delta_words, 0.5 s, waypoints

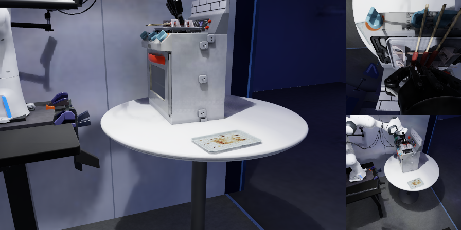R 31 -48 1232, 39 91 12, -29 0 96, 20. Camera 367, 0 29 96, 100 0 0

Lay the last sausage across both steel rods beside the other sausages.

R up 14 near 1 close 1
